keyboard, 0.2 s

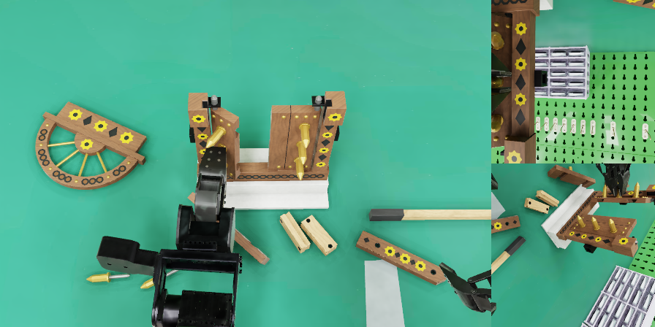R 266 648 280, -44 57 69, 73 -22 64, 104. L -41 685 407, 8 0 100, 0 -100 0, 11. Camera 832, 0 86 50, 100 0 0

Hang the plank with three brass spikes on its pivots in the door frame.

R> a5 f5 w3 x40 L> f3 x11
